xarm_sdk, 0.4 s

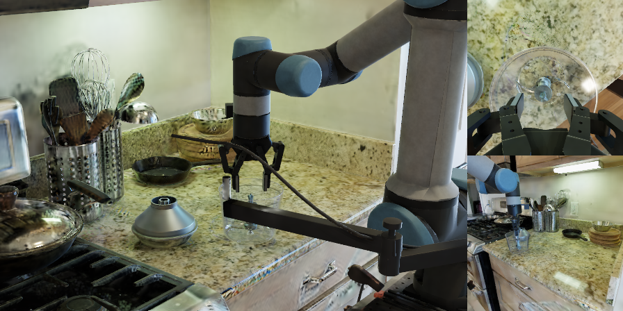R 427 77 116, 0 0 -100, -66 -75 0, 50. Camera -476 1146 620, 63 -71 -30, -75 -66 0
arm.set_servo_cartesian([426.7, 76.8, 116.4, 179.9, -0.2, -41.5])
arm.set_gripper_position(497)

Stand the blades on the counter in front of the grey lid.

arm.set_servo_cartesian([425.2, 79.3, 94.7, 179.8, 0.2, -41.4])
